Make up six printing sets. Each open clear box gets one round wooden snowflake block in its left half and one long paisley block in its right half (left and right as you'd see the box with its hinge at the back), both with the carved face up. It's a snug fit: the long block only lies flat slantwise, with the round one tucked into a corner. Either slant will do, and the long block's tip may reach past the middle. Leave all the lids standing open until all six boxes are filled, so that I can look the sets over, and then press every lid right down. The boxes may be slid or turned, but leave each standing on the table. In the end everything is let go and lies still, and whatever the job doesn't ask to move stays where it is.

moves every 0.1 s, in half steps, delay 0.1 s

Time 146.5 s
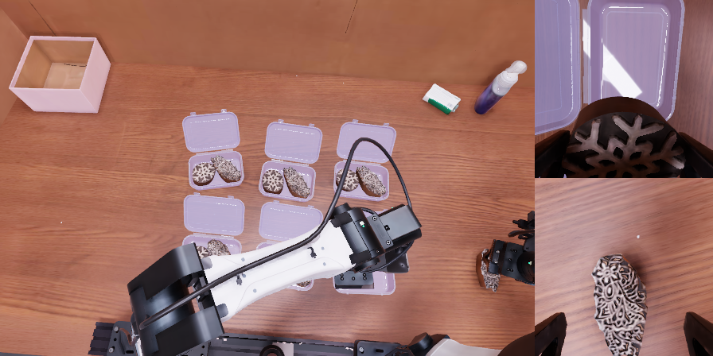C565 R629684282514596523594494466071 L544671280524597502497503400064

R489514491 L525542491496502504490
R489514491 L525542493
R489514491 L521540494496502502490
R489514491 L516534496
R489514491 L504532498
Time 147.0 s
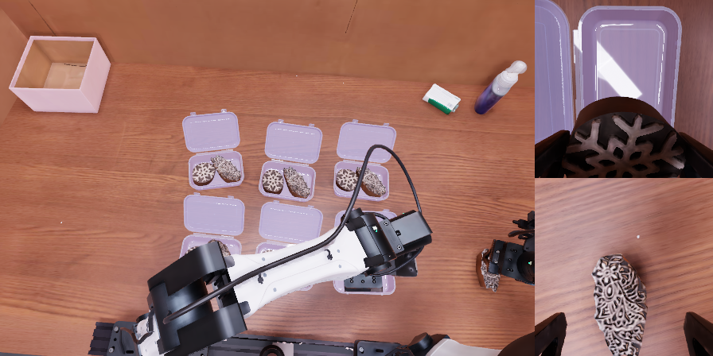C565 R629684281514596523594494466071 L549675279524597502495503400064

R489512491 L498534496499500506490
R493508495 L492538497499500510490
R496504496 L483542496497500512490
R498504498 L483542496497500512490
R498504498 L483542496497500512490
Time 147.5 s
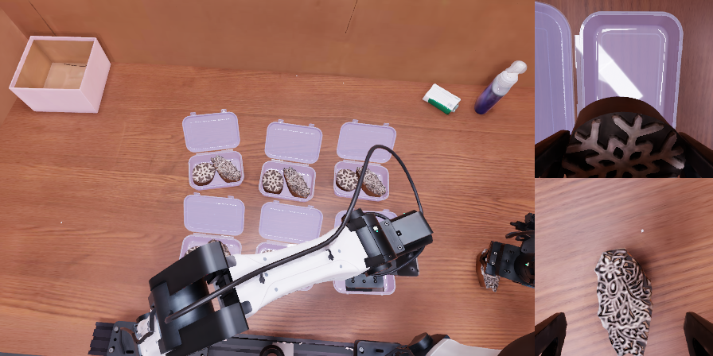C565 R628685281513597522594495465071 L550675279525597502495503400064

R498504498 L483542496497500512490
R498504496 L483542496497500512490
R498504498 L483542496497500512490
R498504498 L483542496497500512490
L485538496497500512490
R498502498 L490526497499500508490
R498502498 L494512499
L496504498
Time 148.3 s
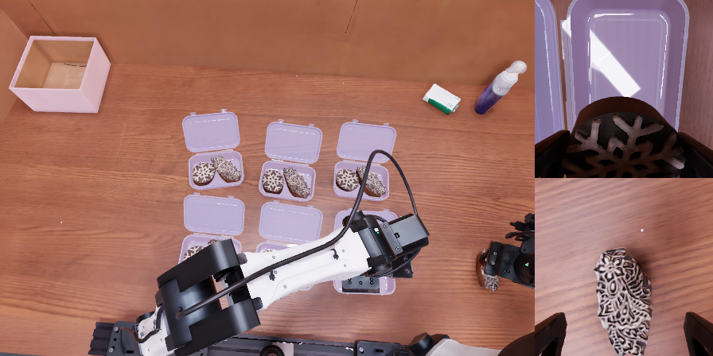C565 R628686281513597522594495465071 L548679278521598501495502400064

L498504498
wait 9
R502512498496498500500 L492514501501500506490
R503524494492496501500 L486526504501498510490
R505534493490496503500 L486542504500498514490
R506536495490496503500 L490548503500498514490
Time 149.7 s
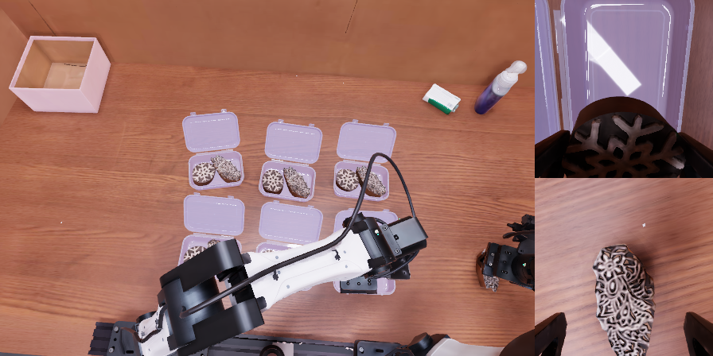C565 R628688280512597519594496465071 L547682278517598501495502400064

R504530500494496503500 L494546503499500510490
R504524500496494502500 L498538502499500506490
R502518500496494502500 L502530502498500504490
R504514502 L500524502
R504510504 L500520500498500504490
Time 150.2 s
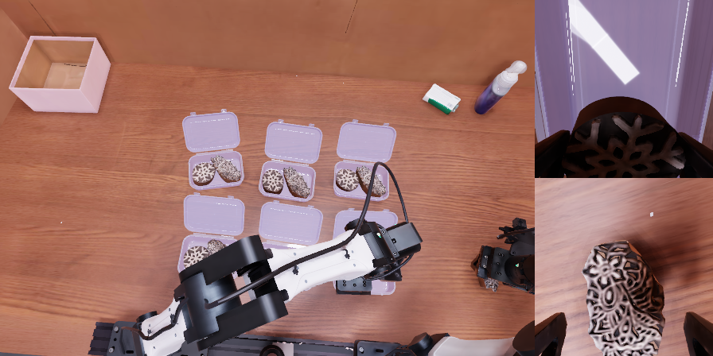C565 R627695279507599514594498466071 L546691279510599500496500400064

R504506504500498500500 L500514500
R502506504 L500516500
R502508504 L502516500498500502490
R502508504500498502500 L500518498
R500506504 L500514500
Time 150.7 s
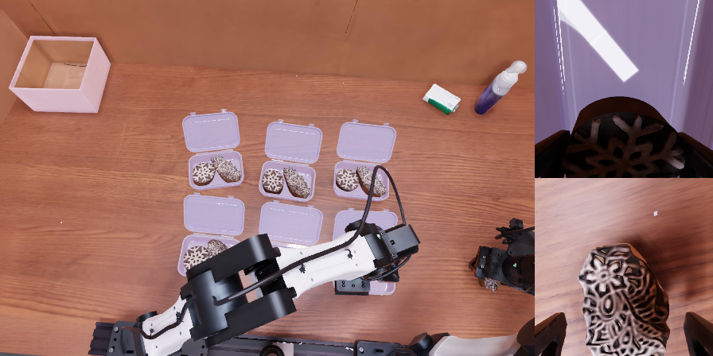C565 R627697279506599513594499466071 L545695278508600499496500400064

R502502504 L502506500
R505496506
R505496506
R505496506
R505496506
R505496506
R505496506
R505496506
R505496506
R505496506
R505496506
R505496506
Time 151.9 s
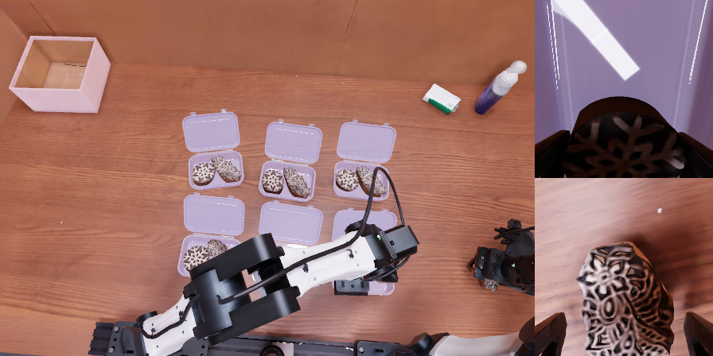C565 R627698279505599513594499467071 L545696278508600499496499400064

R505496506
R505496506
R505496506
R505496506
R505496506
R504496504
R504496504
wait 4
R502498500502500500460 L500500500500500502514
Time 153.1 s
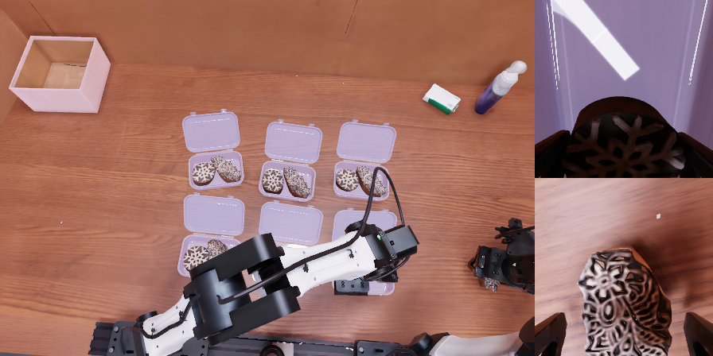C565 R627697280506599514594499467071 L545696278508600499496499400064

R500500500502500500460
R500500500500500500460
R500500498500502500460 L492506501498500504495
R500500496500502500460 L492506499498500504495
R500500498500502500460 L494504501
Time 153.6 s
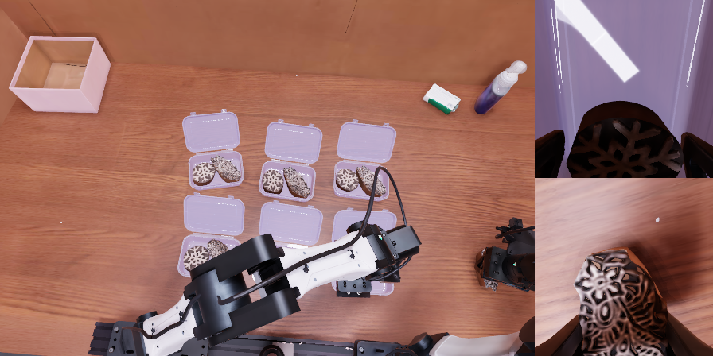C565 R628697280506599514595499467043 L546696278509600499495500400069

R498500498 L496498500
R500500498
R500500496
R500500496
hold
L498468502502500496500
L500438502503500490500
L502434504503500488500
R500472498504502496490 L513402511506500481500
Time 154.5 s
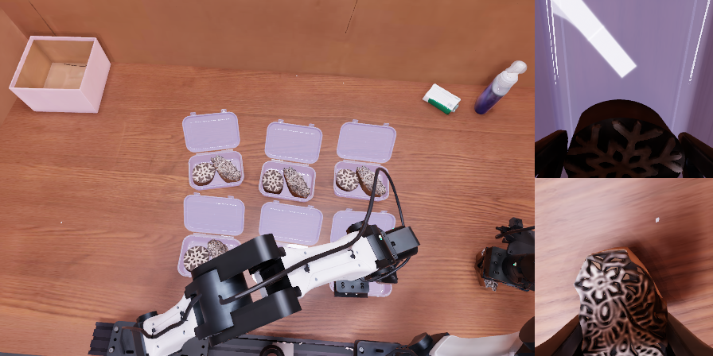C565 R628697280506599514595499467043 L545696278506600498495499400067

R500444500509504489490 L516382516508502479500
R501416506512502485490 L514372533510502479524
R503402510514500480490 L518368550511502475524
R472426503511492489490 L512380567511504475511
R448444502508482495490 L505394576509506475500
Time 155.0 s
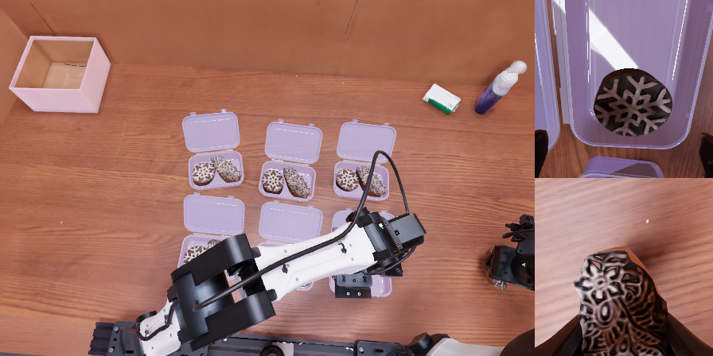C565 R627686280512597519594495467043 L543682281509600500496500400091

R450468502504482500490 L507416558508506479500
R437484499504478502490 L503424560508508479500
R423494493504474502490 L501424566509510477500
R409494492504468502490 L497436583509510477500
R409492494506466499490 L498446593510510479500
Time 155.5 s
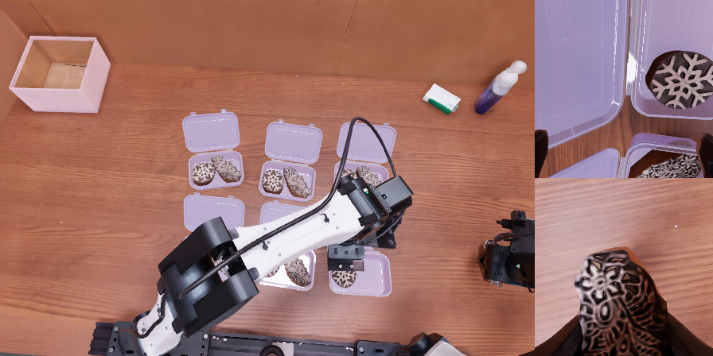C565 R617678281512596525597493478043 L539676293512599501496501400091

R433500495502476502490 L507452566510510479500
R431504494502476504490 L507456566510512481500
R425506492502474504490 L500460568508512483500
R408506488504470504490 L493458583510510483500
R406506490504472504490 L486464590508508485500
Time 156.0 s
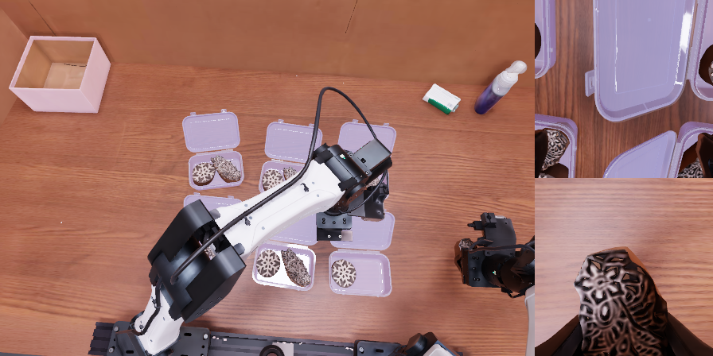C565 R603676281509595531600492496043 L536672307518598504494505400091

R408508488502472504490 L486472586506510485500
R410510486500474502490 L485474582507512487500
R414510486500474502490 L485470582507512487500
R418512483500476500490 L487468584508512485500
R422514483500478500490 L488468586508512485500
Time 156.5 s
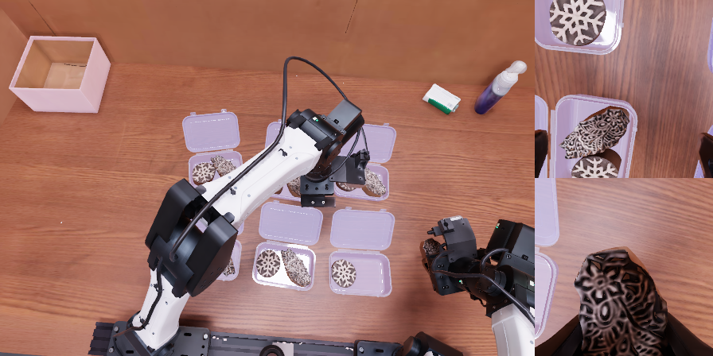C565 R585674281501593538598491519043 L530671325522597507494508401091

R423514480498480500490 L486468586508512485500
R430514484500482500490 L486468586508512485500
R434516487502484500490 L486468586510510485500
R438522489502486500490 L487468584510510485500
R443526490500488500490 L487470580510510485500
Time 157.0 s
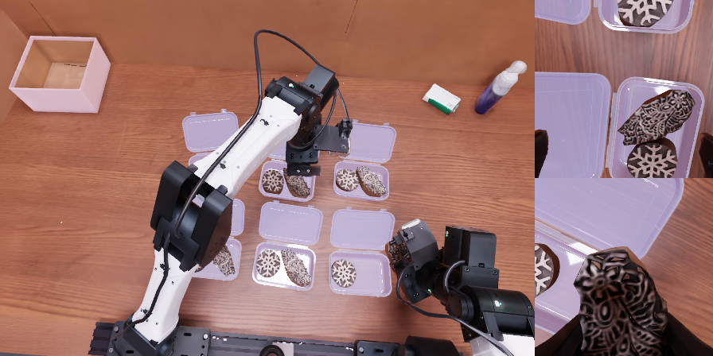C565 R567674281492590542591490539043 L525669342526596509492512401091

R469526489 L494474555509510487500
R485534488494502497490 L495476549507510487500
R493542489494502497490 L499474546507510487500
R494548485491500495490 L498476551509508487500
R500540484489502495490 L498478536507506489500
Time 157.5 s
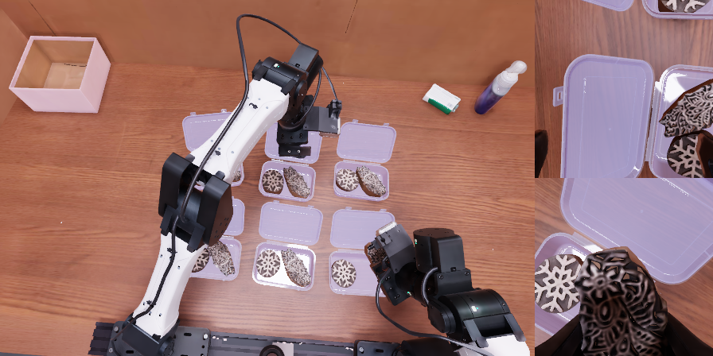C565 R559677281486589543588491546043 L522668352530595510491514401091

R504528485491504495490 L497480530507506489500
R507520489493504495490 L501482528507506489500
R507518491495504494490 L501482528507506489500
R507518491495502494490 L499484528507506491500
R507518491495502494490 L500482522505504491500
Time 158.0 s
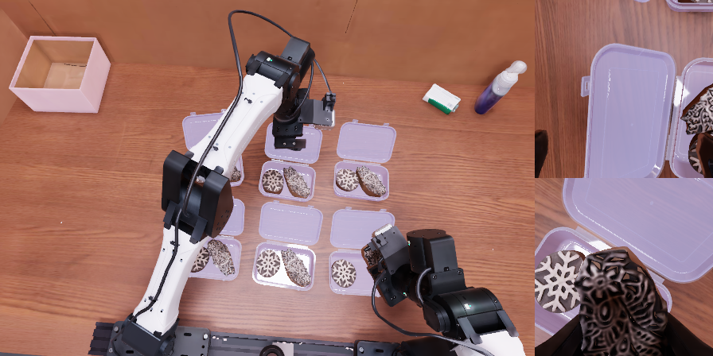C565 R558679280486590541588492546043 L520669357532594511490515402091

R507518491495502494490 L504486516505504493500
R507518489495502494490 L507488509506502495500
R507518489495502494490 L511492505
R509518489495502494490 L509492505
R509518489495504494490 L504492502
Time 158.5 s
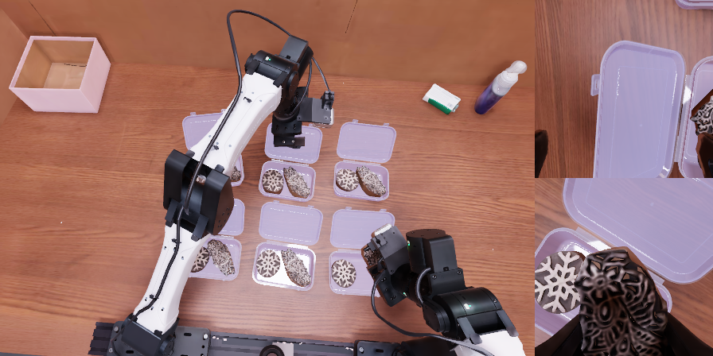C565 R558679280486590541588492547043 L520670359532594512490516402091

R509518491495504494490 L504484504
R509518489495502494490 L504482504
R509518489495502494490 L505482506
R507518489495502494490 L504482504
R507518489495502494490 L504482504
R507518489495502494490 L504482504
R509518489495502494490 L504482504
R509518489495502494490 L504480504
R507514493 L504480504
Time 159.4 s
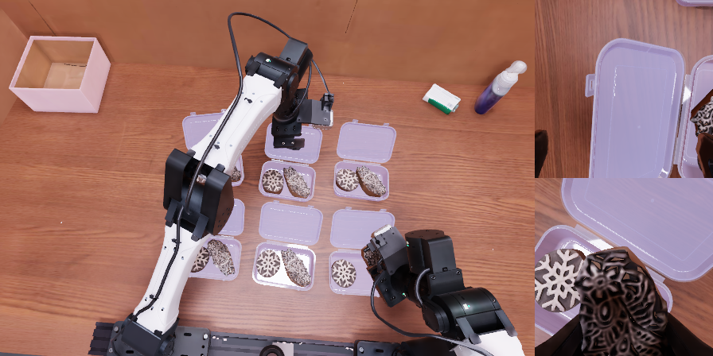C565 R558679280487591540588492546043 L520671359532594511490515402091

R505512493 L504480504
R505512493 L504480504
R505512493 L504480504
R505512493 L504480504
R505512493 L504480504
R505510493 L502482504
R504508496 L502482502
R502504498 L502482500
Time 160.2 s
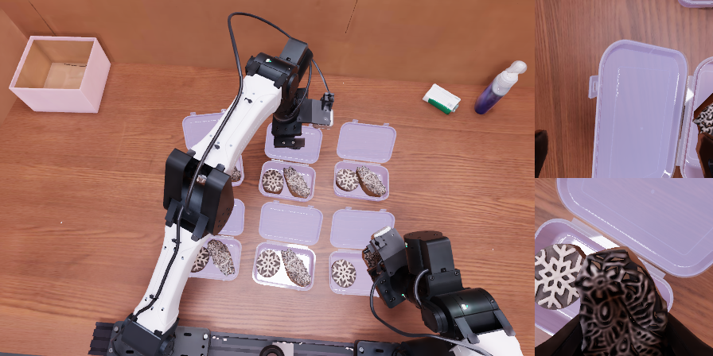C565 R559680279488591540588491546043 L520671359532594512490516402091

R502504498 L502480500
R502504498 L502480500
R502504498 L502480500
R502504498 L502480500
R502504498 L502480500
L502480500
L502482500
L502482500
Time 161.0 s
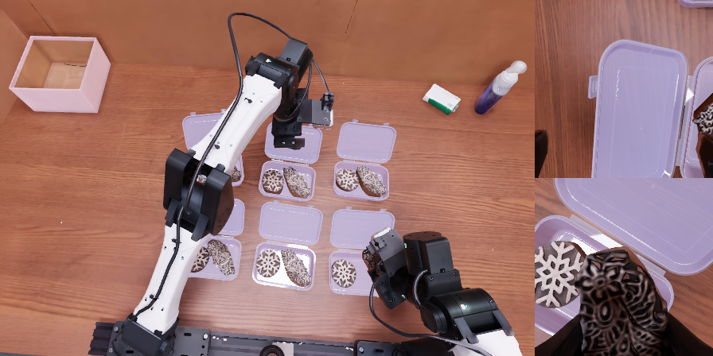C565 R559681279489591539588491546043 L520671359532594512490516402091

L502482500
R498510496492502503490 L504482500
R493520491484502504490 L504482500
R493534489476500503490 L502484500
R493540493474500501490 L502482500
R492542497476496501490 L502482500
R492538499480496502490 L504482500
